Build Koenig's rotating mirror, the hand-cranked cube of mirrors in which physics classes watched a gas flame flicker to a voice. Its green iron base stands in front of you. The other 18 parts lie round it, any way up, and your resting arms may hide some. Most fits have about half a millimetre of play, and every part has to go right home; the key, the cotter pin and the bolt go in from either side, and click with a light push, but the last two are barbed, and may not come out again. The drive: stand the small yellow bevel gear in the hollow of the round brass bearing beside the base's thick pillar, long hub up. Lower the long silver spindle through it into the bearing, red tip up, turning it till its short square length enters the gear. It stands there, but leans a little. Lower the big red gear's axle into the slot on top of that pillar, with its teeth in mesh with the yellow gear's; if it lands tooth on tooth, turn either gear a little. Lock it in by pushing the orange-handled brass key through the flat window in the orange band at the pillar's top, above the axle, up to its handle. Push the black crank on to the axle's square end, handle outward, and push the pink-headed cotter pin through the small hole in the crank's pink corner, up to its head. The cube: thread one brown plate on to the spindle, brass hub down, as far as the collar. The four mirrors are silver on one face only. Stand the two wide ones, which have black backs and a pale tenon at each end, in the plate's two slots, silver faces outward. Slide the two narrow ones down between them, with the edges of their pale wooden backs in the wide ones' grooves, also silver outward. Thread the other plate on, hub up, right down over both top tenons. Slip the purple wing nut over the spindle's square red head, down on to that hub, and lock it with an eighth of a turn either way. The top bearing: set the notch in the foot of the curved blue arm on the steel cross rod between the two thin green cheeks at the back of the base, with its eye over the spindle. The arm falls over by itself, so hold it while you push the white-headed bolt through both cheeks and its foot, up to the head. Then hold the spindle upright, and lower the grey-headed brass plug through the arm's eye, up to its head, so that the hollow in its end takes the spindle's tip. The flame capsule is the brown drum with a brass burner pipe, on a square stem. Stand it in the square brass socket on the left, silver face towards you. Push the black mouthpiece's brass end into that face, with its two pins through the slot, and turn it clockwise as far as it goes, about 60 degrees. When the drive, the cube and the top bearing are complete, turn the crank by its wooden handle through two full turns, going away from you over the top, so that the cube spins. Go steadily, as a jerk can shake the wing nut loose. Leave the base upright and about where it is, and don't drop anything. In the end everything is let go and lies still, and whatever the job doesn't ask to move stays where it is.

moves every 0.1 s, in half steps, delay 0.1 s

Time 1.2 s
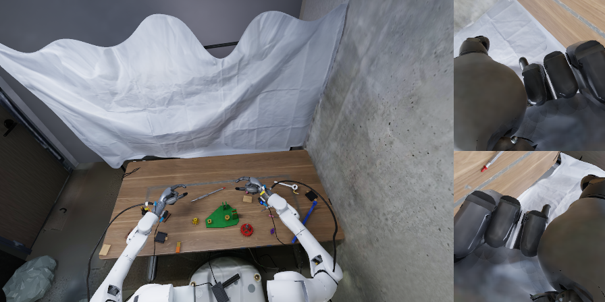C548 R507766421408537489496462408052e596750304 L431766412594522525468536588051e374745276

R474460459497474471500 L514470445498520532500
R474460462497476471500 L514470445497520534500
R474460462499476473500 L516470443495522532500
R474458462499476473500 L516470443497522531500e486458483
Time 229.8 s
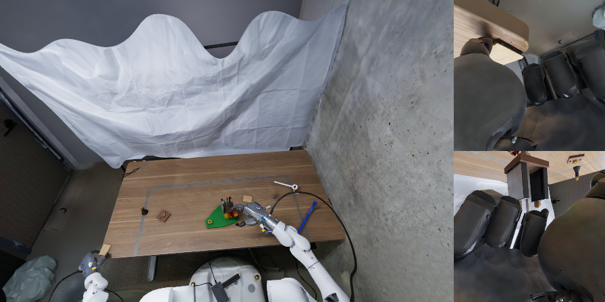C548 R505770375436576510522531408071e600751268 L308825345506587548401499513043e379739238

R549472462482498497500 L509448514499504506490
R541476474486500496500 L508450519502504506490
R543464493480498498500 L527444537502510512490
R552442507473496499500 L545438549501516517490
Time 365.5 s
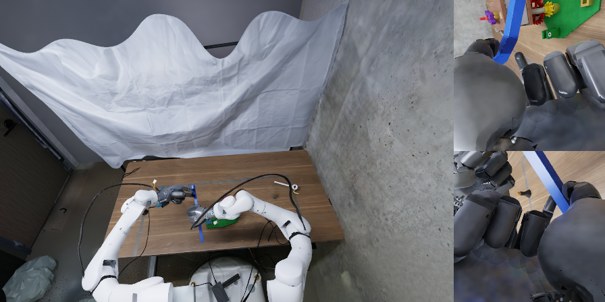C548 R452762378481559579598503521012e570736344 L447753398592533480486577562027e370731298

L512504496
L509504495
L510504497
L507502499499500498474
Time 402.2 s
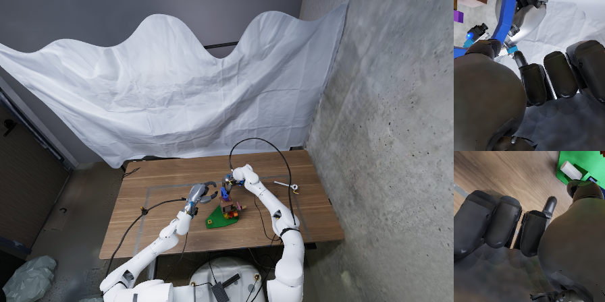C548 R491796427515590458522456413021e559733349 L476758412578548540470472591022e379750293

R513466523507494497500
R531478519509490495500
R551492512515484496511
R565508507517480496511
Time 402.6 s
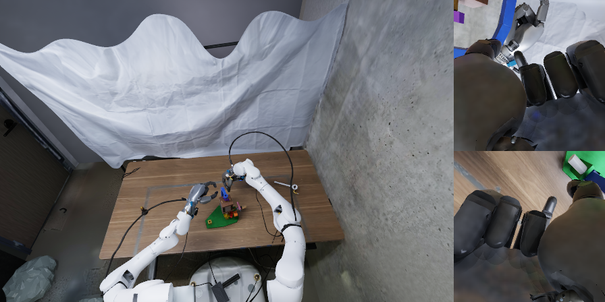C548 R493789431519591464526460412024e561727351 L476759411578548540470473591022e379750292

R557520497512484496506
R557526495511484494500
R560526495516480495500
R565528494515482493500
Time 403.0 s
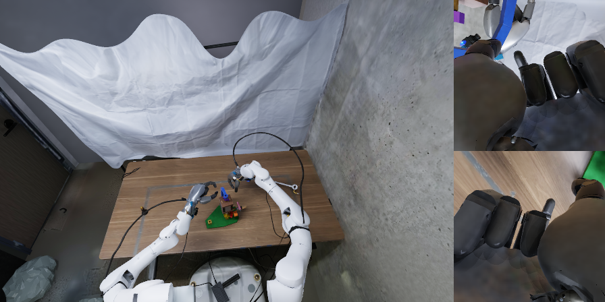C548 R505791431525594477536469412031e570728348 L476759411578548540470473591022e379750292

R565530491513482494500
R565528491516480495500
R565528491513482494500e547490475
R564528490513482494500e544488475
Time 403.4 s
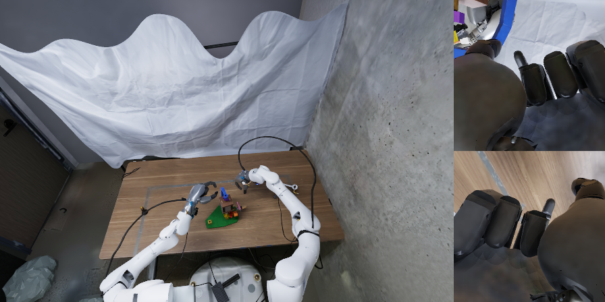C548 R518796431531595491547477415031e580728343 L477759411578548540470473591022e379750292

R569528493515480493500
R565524494513482494500
R564528490513482494500
R566528490515480493500
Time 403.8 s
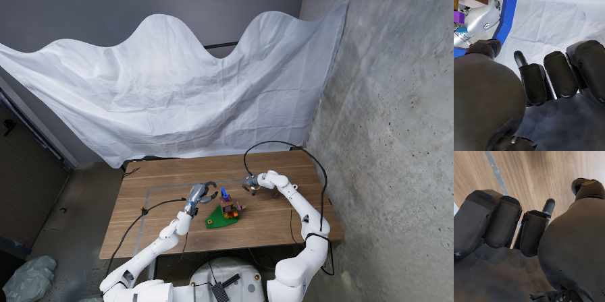C548 R530800431535593506557484419031e588726338 L477759411578548540470473591022e379750292

R564528490513482494500
R564530490512482496500
R565530491513480494500
R564530490512482493500
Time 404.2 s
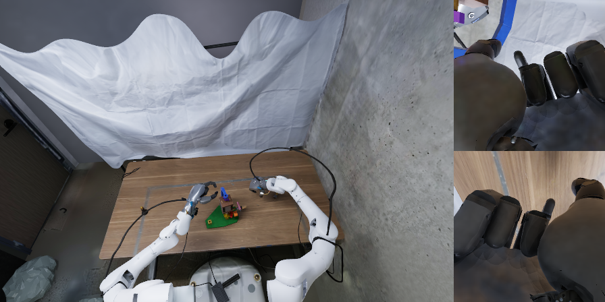C548 R543805430537590522567491427031e594725333 L477759411578548540470473591022e379750292

R564528490513482494500
R566528490515480496500
R564528490512482496500
R555526489509486495500
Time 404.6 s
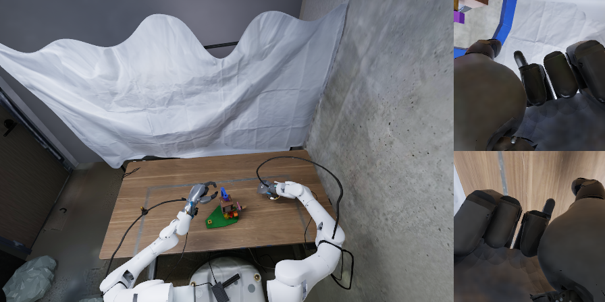C548 R555809430536585537577495436031e598723328 L477759411578548540470473591022e379750292

R544522490507488497500
R536520491506492498500
R531516493506494498500
R523514494503494497500
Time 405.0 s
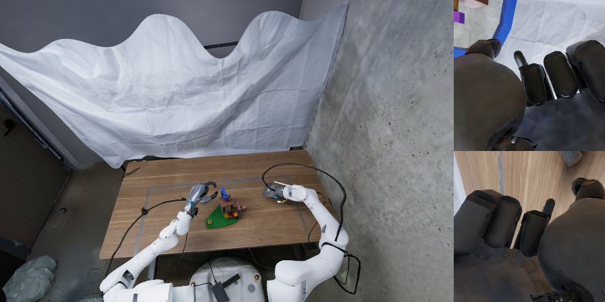C548 R564812429535582545581497442031e600723325 L477759411578548540470473591022e379750292

R516512495502494499500
R512510496502496499500
R513508497503496500500
R515508496503496500500
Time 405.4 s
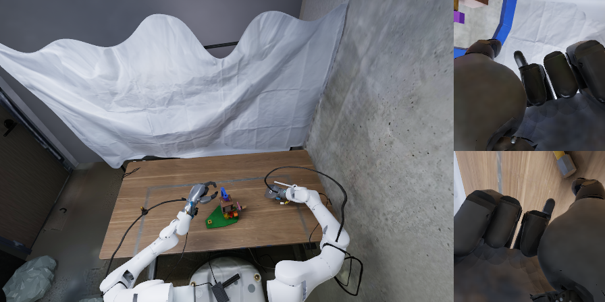C548 R567814429534580549583498445031e601723325 L477759411578548540470473591022e379750292

R516512495502496499500
R512510496
R506508495
R502504496
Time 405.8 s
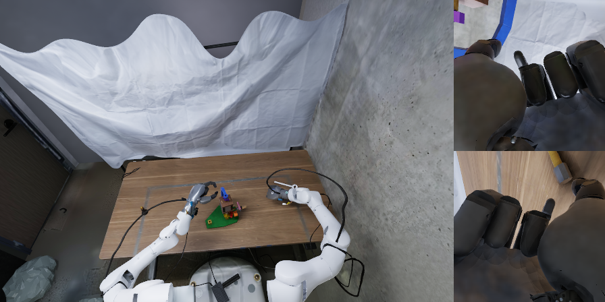C548 R570815428534579551585498447031e601723324 L477759411578548540470473591022e379750292

R500504497
R500504497
R499504496
R497504497
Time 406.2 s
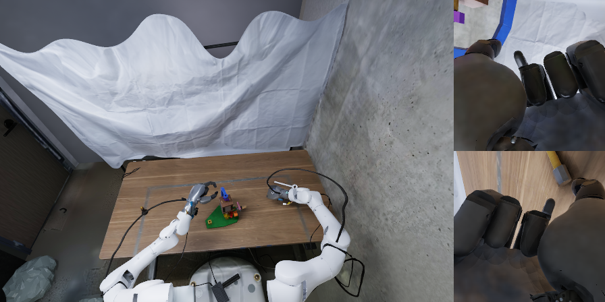C548 R570815428534579551584498447031e601723324 L477759411578548540470473591022e379750292

R497504497
R497504497
R497504497
R497504497
R497502497
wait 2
R500508503
R501514507503500500500
R504522515
R505526519
R505522516500500503500
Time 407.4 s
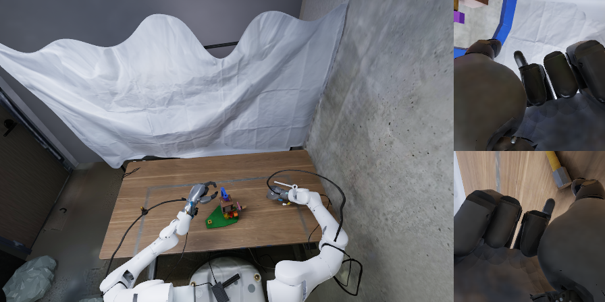C548 R571818430534579552585499447031e600724325 L477759411578548540470473591022e379750292

R504514517
R505512516
R503512513
R502506512
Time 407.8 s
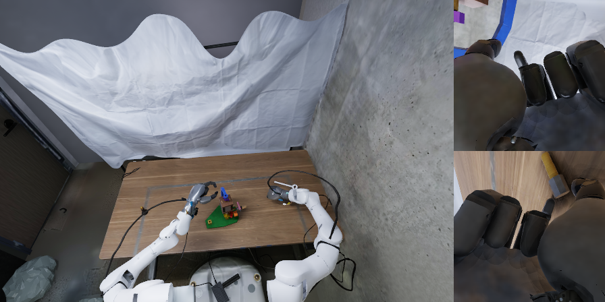C548 R571822432533579551585500447031e596727329 L477759411578548540470473591022e379750292

R504506512502500499494
R504506512503500500494
R502506509
R502504506
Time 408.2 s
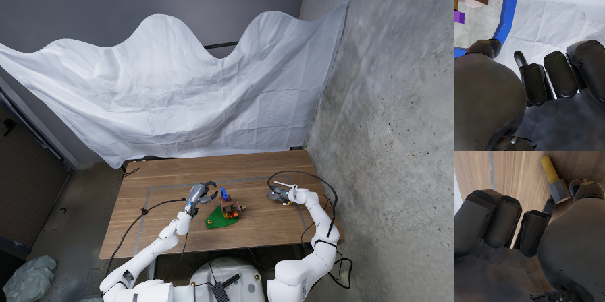C548 R572824434532579552585500447027e595728330 L477759411578548540470473591022e379750292

R504504505
R501502504500500500474
R503500503499502498474
R501498502499500498485
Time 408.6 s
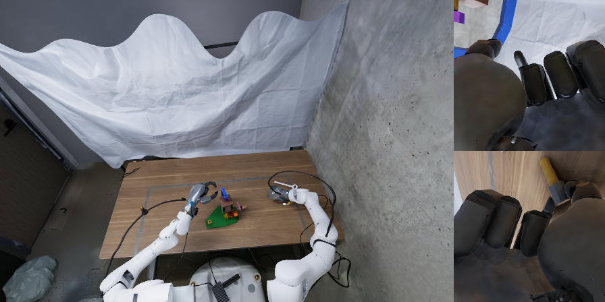C548 R572825434532579552585500447017e594728331 L477759411578548540470473591022e379750292

R501500502500500500485
R500500503500500500485
hold
hold
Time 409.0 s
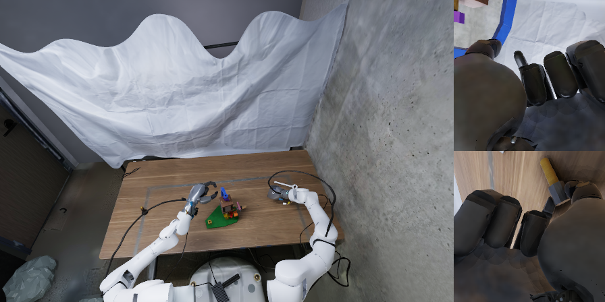C548 R573824434533579552585500447017e593728331 L477759411578548540470473591022e379750292

hold
hold
R500492500 L487500493499500498540
R500484500 L470502486496502495540
R494466499500502503490 L452506472494504489540
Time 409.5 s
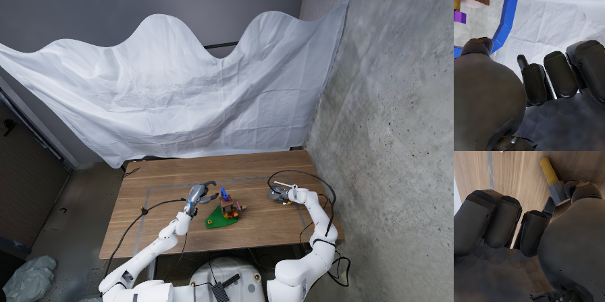C548 R572824434533579551585499447017e594728331 L475759410579547539471474592050e378748291

R490450500 L443510461492504484525
R491452502501502504490 L447516466491502486513
R479448496495504509490 L471522464490502485500
R467442488490506513490 L490522459488500479500
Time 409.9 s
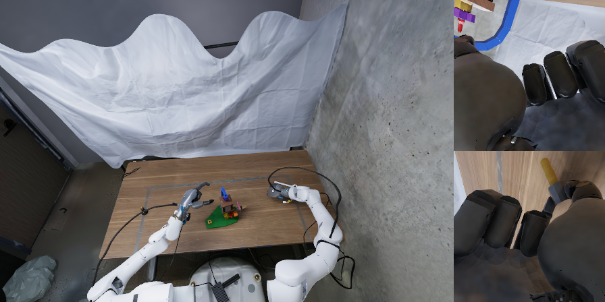C548 R570817433531581549584501445017e597725329 L466760403585540534471482594082e373744284

R465440495493506513490 L500524462486500480500
R464444493491508515490 L522524470489500486500
R457446486488508517490 L544520477491498486500
R455442485488508517490 L556520477490498485500
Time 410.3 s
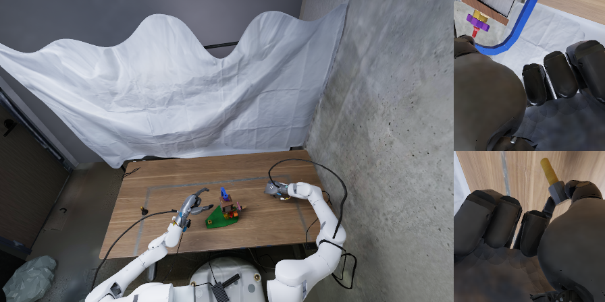C548 R563808430525588540580505440017e599722329 L468764397589532532469493595082e373745280

R457442486488508517490 L547518482491498489500
R456442484487508519490 L536512491496498495500
R456444484488508517490 L530508496497500497500
R455444485488510517490 L519504498
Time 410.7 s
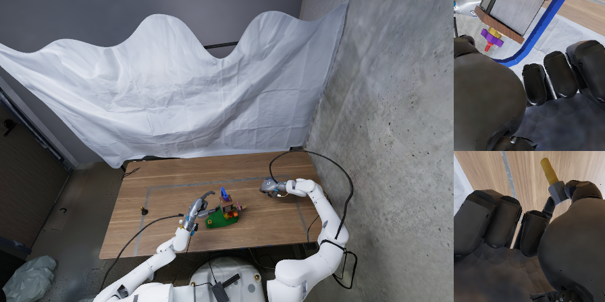C548 R553797426515594530575509435017e600720328 L476767395591528531468499595082e377750279

R455444483487510519490 L506500501
R458450480487508519490
R458452480487508516490
R455450480485510517490
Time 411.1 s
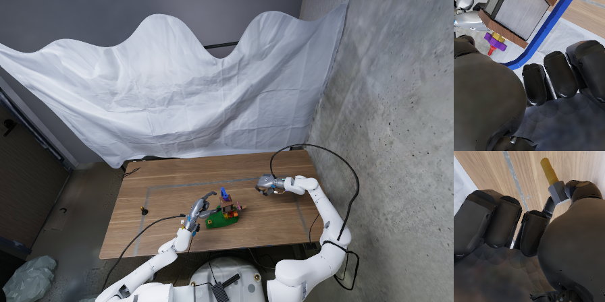C548 R544786422504598520569512429017e601718327 L478767394591528531468500595082e378752279

R455450480488508517490
R458452480488508517490
R457452478485510517490
R455452480485508517490
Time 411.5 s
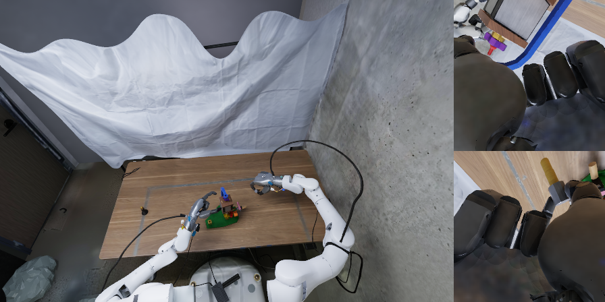C548 R534776418492599510563513423017e603717324 L478767394591528531468500595082e378752279

R454452478485508517490
R454450478487510519490
R457452478488508517490e509504482
R455454477485508517490e507506484
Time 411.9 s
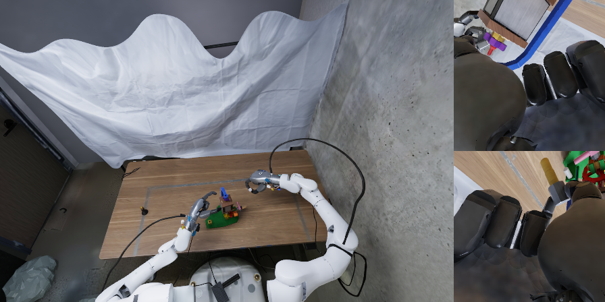C548 R525766415479598501556513418017e605716322 L478767394591528531468500595082e378752279

R453452477484510518490
R453452477485508517490
R455452477487508516490
R453450477487508519490
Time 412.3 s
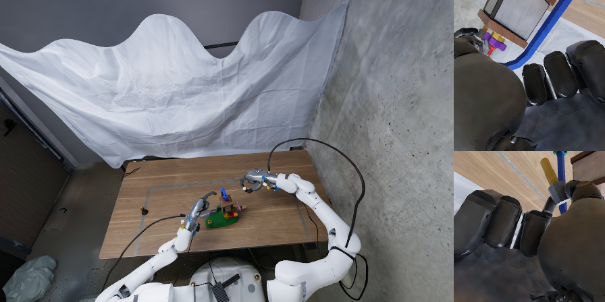C548 R516756411467594492549510414017e606716319 L478767394591528531468500595082e378752279

R454452475487508519490
R453452477487510519490
R453450477485510517490e504506486
R453450477487508516490e502510490
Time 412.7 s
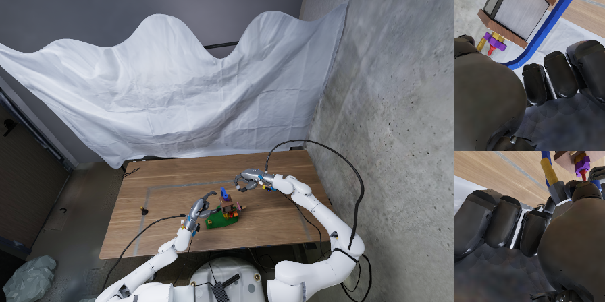C548 R507747407454587486542507409017e608714317 L478767394591528531468500595082e378752279

R451452475487508519490
R451454475487508519490
R458458477487506516490
R472470484493504511490
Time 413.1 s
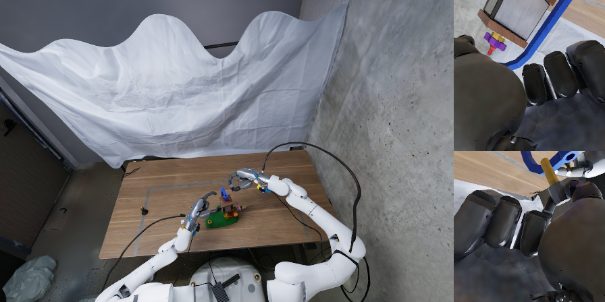C548 R497737402442579480536503407017e608715315 L478767394591528531468500595082e378752279

R476480489495504509490
R474484487492506509490e497518497
R474486487492504509490e496522498
R480490488495502507490
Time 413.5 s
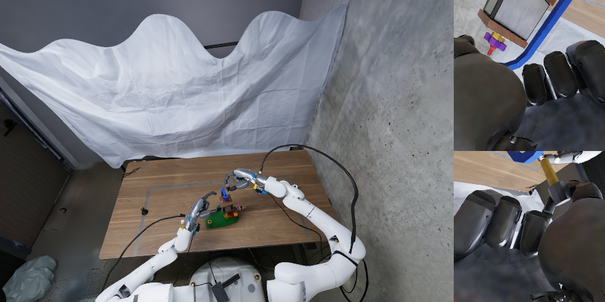C548 R492733400436574479532500405017e608716315 L478767394591528531468500595082e378752279

R489504493
R493510495500502503490
R495514497
R496518495497500503490e495528497
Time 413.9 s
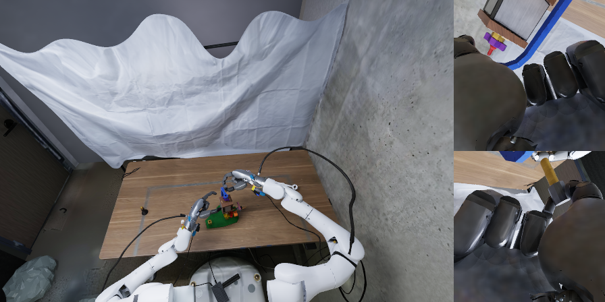C548 R490733399434572479531500405017e608718315 L478767394591528531468500595082e378752279

R497516497e493530498
R500516500
R501510502
hold
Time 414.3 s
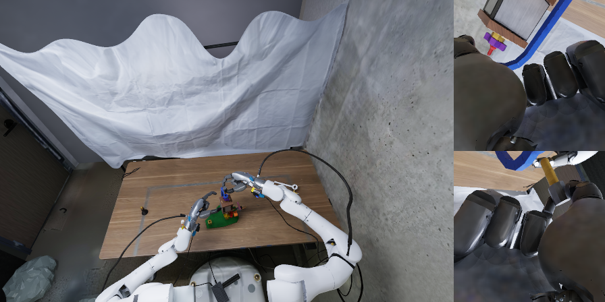C548 R490736399433571478531499405017e607722314 L478767394591528531468500595082e378752279

hold
hold
L504504502
L510508502
L519514505
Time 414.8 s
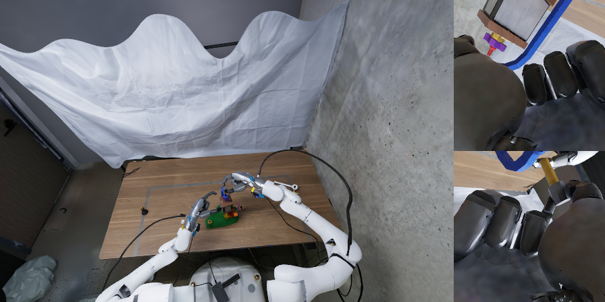C548 R490737399433571478531499405017e607722314 L478767395591528531468500595082e379752280

L525518508499502498500
L517512505
L514512504500502500495
L515510503500502500495
